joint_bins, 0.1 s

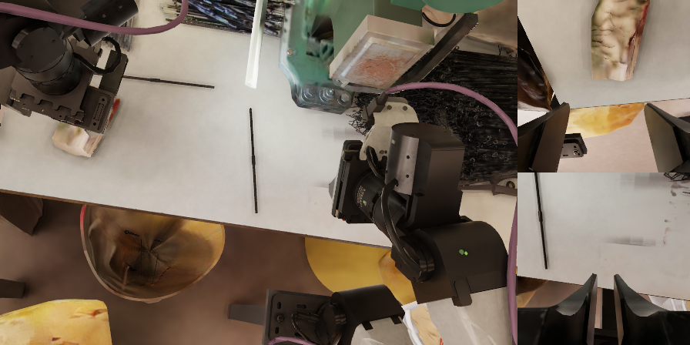R joints 16 42 35 -47 4 5, 186 -267 108, 59 9 -80, 16 -99 1, 17. L joints -41 93 70 -58 -7 -32, 220 118 95, 19 -2 -98, -15 -99 -1, 79. Camera 3 -16 703, 29 -21 -94, 10 -96 24

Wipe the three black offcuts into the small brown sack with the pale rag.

128 128 128 128 128 128 53 129 127 127 129 129 129 234
